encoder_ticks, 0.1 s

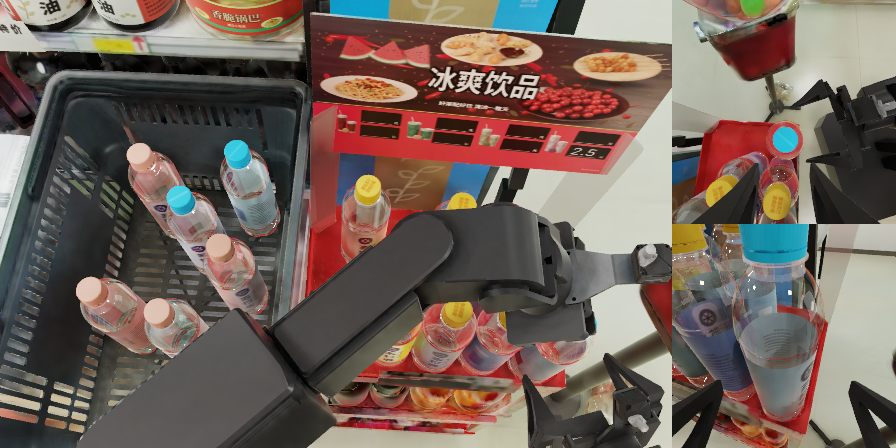R joints 13 6 -2 -123 -7 -2 40, 378 -226 111, 94 1 -34, 1 -100 -1, 99. L joints 80 2 -76 67 82 -39 -66, 424 -193 266, -15 -57 -81, -96 26 -1, 39. Camera 309 70 870, 39 -10 -92, -24 -97 0
2195,2114,2029,648,1974,2027,2503,99,2961,2065,1189,2807,2982,1601,1300,39

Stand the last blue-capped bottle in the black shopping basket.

2195,2114,2029,648,1974,2027,2503,99,2955,2079,1179,2788,2978,1591,1300,40
